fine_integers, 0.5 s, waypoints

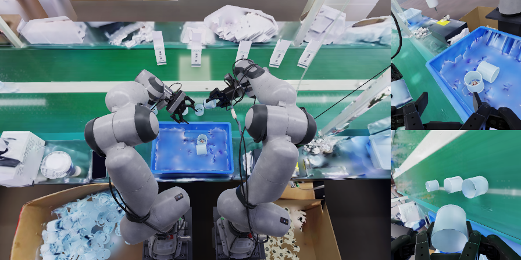R 610 -65 159, -7 78 -62, -14 -63 -77, 55. L 520 37 162, -30 -71 -63, -74 59 -31, 78. Camera -107 46 1220, 46 -2 -89, -2 -100 1
60971,-6480,15910,-22434,1230,1565,5490,52014,3686,16174,8839,-22284,8118,7801

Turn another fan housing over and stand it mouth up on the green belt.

63858,-8785,11657,-26055,2401,3283,1499,47975,1123,13525,7090,-27031,5227,7829
